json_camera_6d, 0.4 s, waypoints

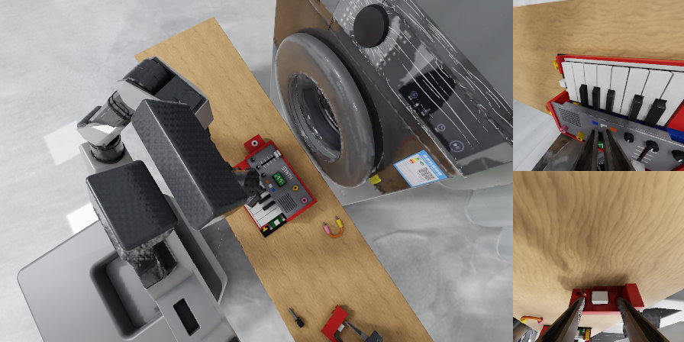R 248 454 706, -45 -22 87, -68 71 -17, 36. L 13 52 742, 58 15 80, -53 -67 52, 0. Camera 1167, 0 -23 -97
{"right": {"position": [0.248, 0.454, 0.706], "rotation": [0.582, 0.665, 0.468, -0.679, 0.714, -0.169], "gripper": 0.036}, "left": {"position": [0.013, 0.052, 0.742], "rotation": [-0.613, 0.726, 0.311, -0.531, -0.671, 0.518], "gripper": 0.000}}

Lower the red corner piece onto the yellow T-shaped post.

{"right": {"position": [0.244, 0.451, 0.713], "rotation": [0.584, 0.662, 0.470, -0.676, 0.717, -0.169], "gripper": 0.030}, "left": {"position": [0.014, 0.052, 0.742], "rotation": [-0.613, 0.726, 0.311, -0.531, -0.670, 0.518], "gripper": 0.000}}
